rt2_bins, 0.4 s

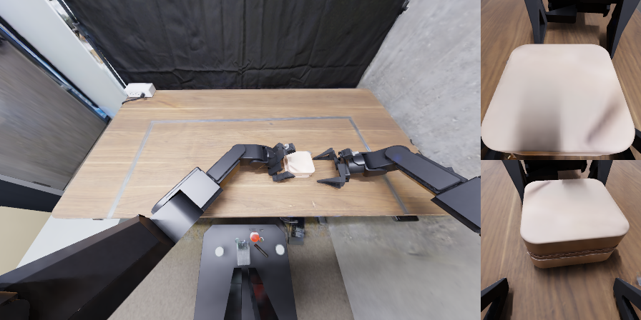R 456 -286 17, 11 86 -49, 99 -13 -1, 100. L 474 -175 18, 1 -88 -47, -100 -1 -1, 96. Base. Camera 220 26 507, 50 0 -87, 0 -100 0

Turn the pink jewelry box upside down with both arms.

0 130 133 130 130 127 129 0 128 128 128 128 128 128 26 128 128 128
